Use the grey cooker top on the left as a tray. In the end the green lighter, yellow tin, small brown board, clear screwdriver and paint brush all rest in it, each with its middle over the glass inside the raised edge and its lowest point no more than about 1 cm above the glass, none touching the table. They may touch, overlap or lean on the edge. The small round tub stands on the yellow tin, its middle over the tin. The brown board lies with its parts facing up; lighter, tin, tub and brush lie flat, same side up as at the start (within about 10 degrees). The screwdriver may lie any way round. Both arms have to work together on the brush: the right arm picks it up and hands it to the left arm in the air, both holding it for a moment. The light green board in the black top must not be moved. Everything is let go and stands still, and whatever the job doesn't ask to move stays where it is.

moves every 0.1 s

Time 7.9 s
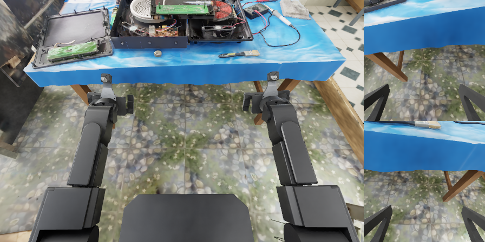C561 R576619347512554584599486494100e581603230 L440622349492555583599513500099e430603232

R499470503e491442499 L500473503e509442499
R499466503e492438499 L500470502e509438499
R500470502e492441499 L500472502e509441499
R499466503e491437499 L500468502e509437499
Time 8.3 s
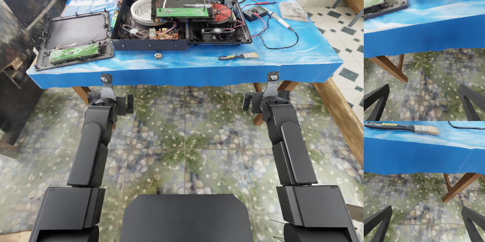C561 R576619347512553584599486494100e581603230 L440621349493555583599513500099e430603232

R499469503e491440499 L500470502e509440499
R499464503e491436499 L500467502e509436499
R499468503e492439499 L500470502e509439499
R499470504e491442499 L500473502e509442499
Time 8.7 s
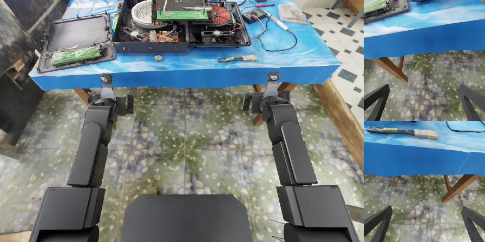C561 R576619347512553584599486494100e581603230 L440622349492555583599513500099e430603232

R499466503e491438499 L500470502e509438499
R499470502e492441499 L500472502e509441499
R500466503e491437499 L500468502e509437499
R499469503e491440499 L500471502e509440499
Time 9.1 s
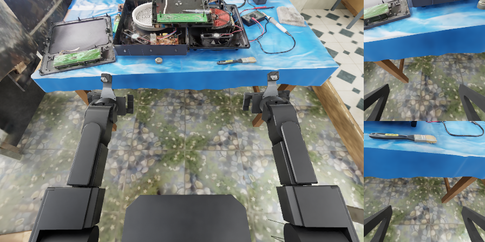C561 R576619347512553584599486494100e581603230 L440622349493555583599513500099e430603232

R499465503e491436499 L500467502e509436499
R499468503e491439499 L500470502e509439499
R499470504e491442499 L500473503e509442499
R499467503e491438499 L500470502e509438499
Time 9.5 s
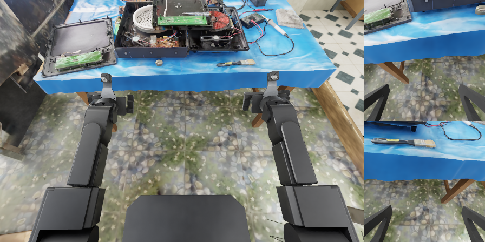C561 R576619347512553584599486494100e581603230 L440621349493555583599513500099e430603232

R500470502e492441499 L500472502e509441499
R499465503e491437499 L500468502e509437499
R499469502e491440499 L500471502e508440499
R499464503e491436499 L501467502e509436499
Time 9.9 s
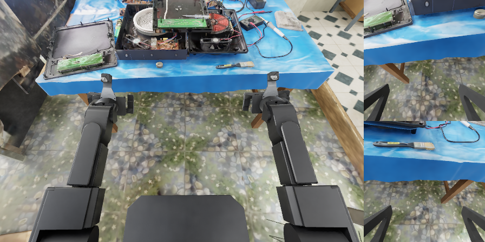C561 R576619347512554584599486494100e581603230 L440622349492555583599513500099e430603232

R499468503e492439499 L501470502e509439499
R499470503e491442499 L501474503e509442499
R499467503e491438499 L501470502e509438499
R499470502e491441499 L500472501e509441499
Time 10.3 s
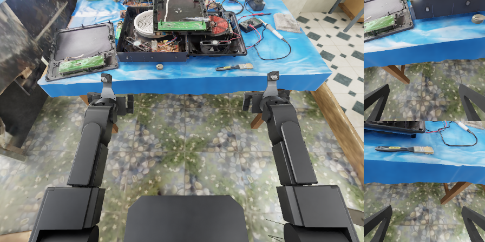C561 R576619347512553584599486494100e581603230 L440621349493555583599513500099e430603232

R500466503e491437499 L501468502e509437499
R499469503e491440499 L500471502e508440499
R499465503e491436499 L501467502e509436499
R500468503e492439499 L501471502e509439499
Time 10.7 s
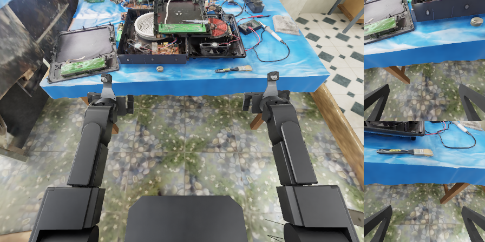C561 R576619347512553584599486494100e581603230 L440622349492555583599513500099e430603232

R499470503e491442499 L501473503e509442499
R499467503e491438499 L501470502e509438499
R500470502e492441499 L501472502e509441499
R500466503e491437499 L501468502e509437499
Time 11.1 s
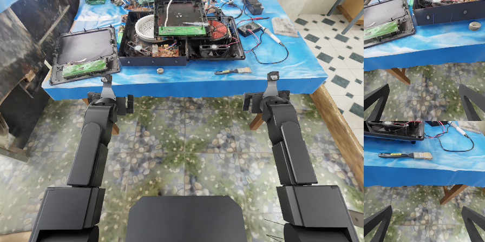C561 R576619347512553584599486494100e581603230 L440622349493555583599513500099e430603232

R499469503e491440499 L501471502e509440499
R500465503e491436499 L501467502e509436499
R499468503e491439499 L500470502e509439499
R500470503e491442499 L501474502e509442499
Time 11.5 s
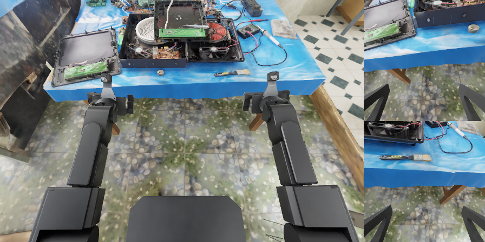C561 R576619347512553584599486494100e581603230 L440622349493555583599513500099e430603232

R499467503e491438499 L500470502e509438499
R500470502e491441499 L501472502e509441499
R499466503e491437499 L501468502e509437499
R500469503e492440499 L501471502e509440499
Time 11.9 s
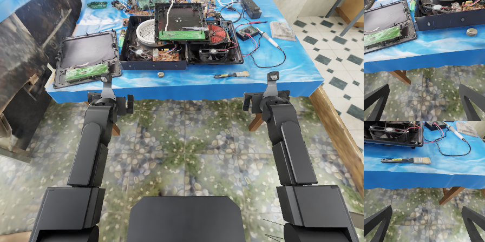C561 R576619347512553584599486494100e581603230 L440622349493555583599513500099e430603232

R499465503e491436499 L501467502e509436499
R499468503e492439499 L500471502e509439499
R499470503e492442499 L501473503e509442499
R499467503e491438499 L500470502e509438499
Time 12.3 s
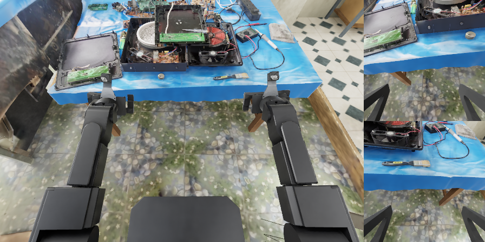C561 R576619347512553584599486494100e581603230 L440621349493555583599513500099e430603232

R499470502e491441499 L500472502e509441499
R499466503e491437499 L500467502e509437499
R500469503e492440499 L500471502e508440499
R499465503e491436499 L500467502e509436499
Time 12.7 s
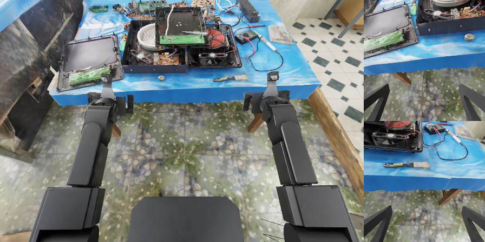C561 R576619347512553584599486494100e581603230 L440622349492555583599513500099e430603232

R499468503e492439499 L501471502e509439499
R499470503e491442499 L501474502e509442499
R499467503e491438499 L501470502e509438499
R500470503e492441499 L501472502e509441499
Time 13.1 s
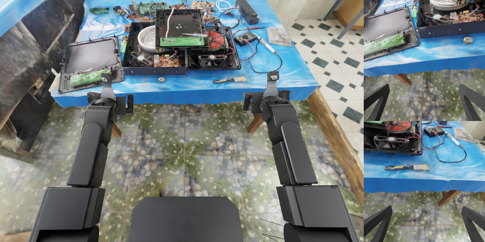C561 R576619347512553584599486494100e581603230 L440621349493555583599513500099e430603232

R500473503e491444499 L501475502e509444499
R499476503e491447499 L501478502e509447499
R500479502e492450499 L500481501e508450499
R500483501e492453499 L500482501e508453499
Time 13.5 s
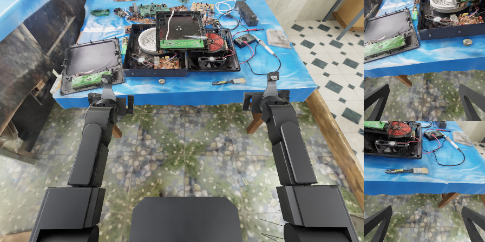C561 R577619347512552585599486494100e581603230 L440623349492554584599514500099e430603232

R501484501e493456499 L501482501e508456499
R500483501e493459499 L502482500e508459499
R499482501e493462499 L502482500e508462499
R498482501e493465499 L501482500e506464499
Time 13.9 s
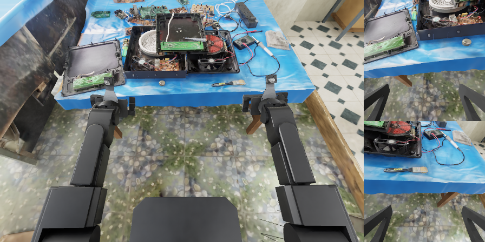C561 R577623348512552584599485495100e581603230 L441626349493554584599514499099e431603232

R497483500e493467499 L499483500e505467499
R498483500e495470499 L498483500e504470499
R500483500e497472499 L499483500e503472499
R500483500e498475499 L500483500e502475499
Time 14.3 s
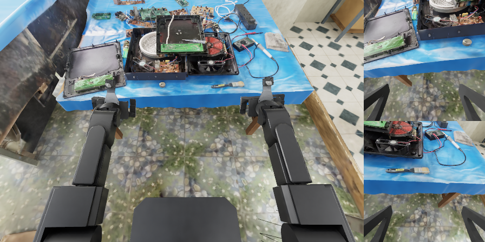C561 R576625348512552584599485495100e580603230 L440629349493555583599514500099e432603232

R501483499e498478499 L500483500e501478500
R501483500e499481499 L500484500e501481500
R501486500e499484499 L500486500e501484500
R501489500e499487499 L500489500e501487500
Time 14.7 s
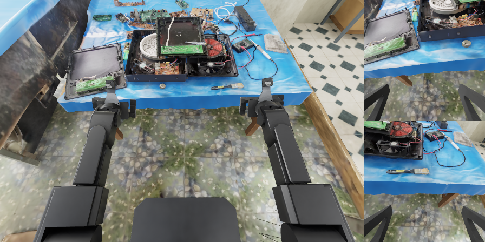C561 R576626348512553584599485495100e579603230 L440629349493555583599514500099e432603232

R501492500e499490499 L500491500e501490500
R501495500 L500494501
R501497500 L500496501
R501497500
R501498500
R501497500
R501497500
R501498500
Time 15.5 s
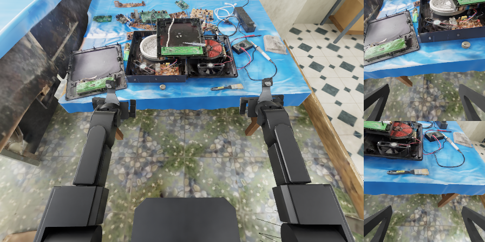C561 R576626348512553584599485495100e579603230 L440629349493555583599514500099e432603232

hold
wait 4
B505501500
B510502499
B514503499
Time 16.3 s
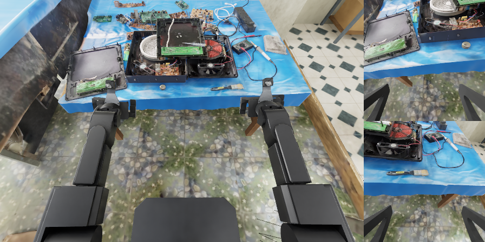C561 R576626348512552584599485495100e579603230 L440629349493555583599514500099e432603233

B518504499
B520504499
B520505500
B520505500
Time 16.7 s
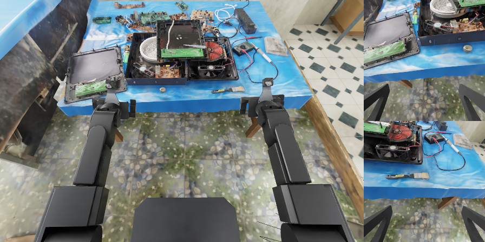C561 R576626348512552584599485495100e579603230 L440629349493555583599514500099e432603232

B520505499
B520505499
B520505499
B520505499
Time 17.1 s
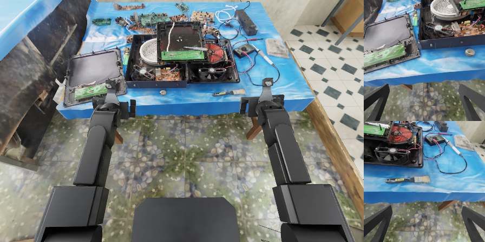C561 R576626348512552584599485495100e579603230 L440629349493555583599514500099e432603232

B520505500
B520505499
B520505499
B520505499
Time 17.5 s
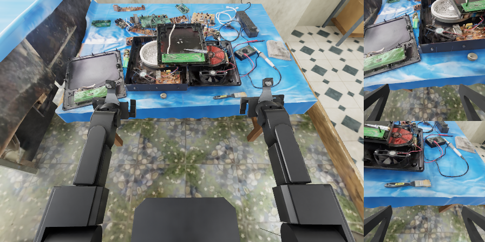C561 R576626348512552584599485495100e579603230 L440629349493555583599514500099e432603232

B520505499
B520505500
B520505500
B520505499
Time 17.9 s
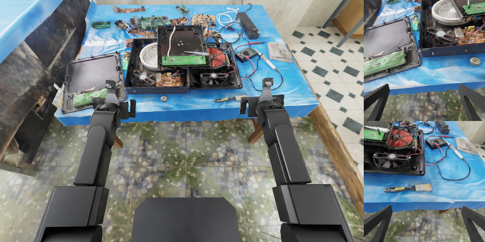C561 R576626348512552584599485495100e579603230 L440629349493555583599514500099e432603232

B520505499
B520505499
B520505499
B520505500
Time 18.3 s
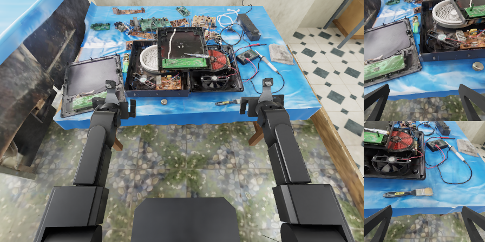C561 R576626348512552584599485495100e579603230 L440629349493555583599514500099e432603232

B520505499
B520505499
B520505500
B519505499
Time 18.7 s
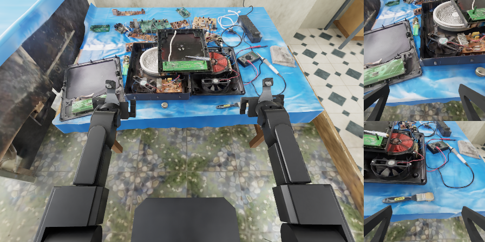C561 R576626348512552584599485495100e579603230 L440629349493555583599514500099e432603232

B519505499
B519505499
B520505499
B520505499
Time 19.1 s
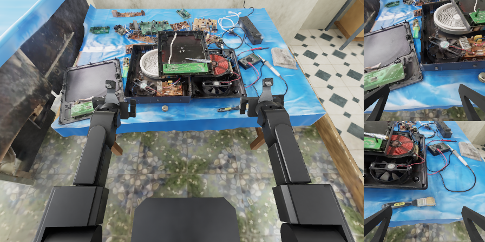C561 R576626348512552584599485495100e579603230 L440629349493555583599514500099e432603232

B520506500
B520506499
B520506499
B520505500
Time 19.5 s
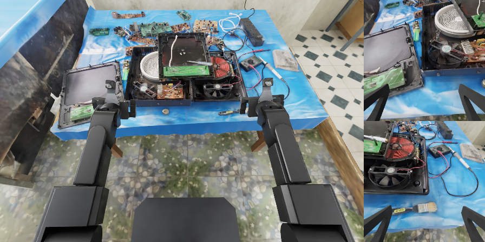C561 R576626348512552584599485495100e579603230 L440629349493555583599514500099e432603232

B520505499
B520505499
B520505499
B520505499
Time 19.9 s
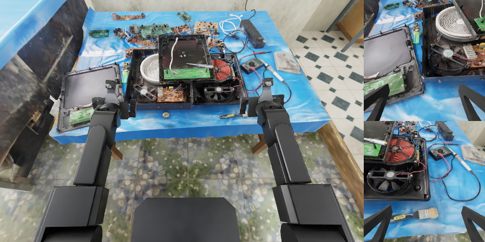C561 R576626348512552584599485495100e579603230 L440629349493555583599514500099e432603232

B520505500
B520505500
B520505499
B520505499
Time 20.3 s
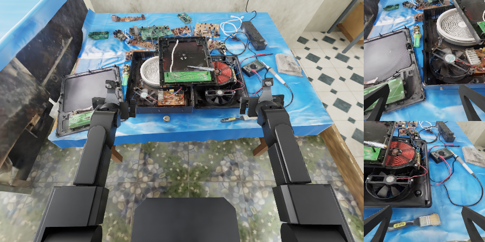C561 R576626348512552584599485495100e579603230 L440629349493555583599514500099e432603232

B520505499
B520505499
B520505499
B520505500
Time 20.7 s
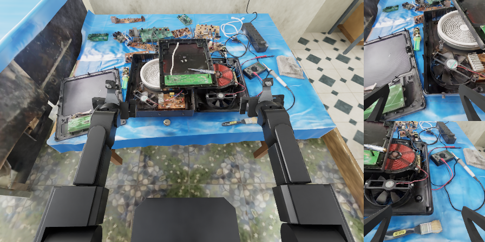C561 R576626348512552584599485495100e579603230 L440629349493555583599514500099e432603232

B520505500
B520505499
B520505499
B520505499
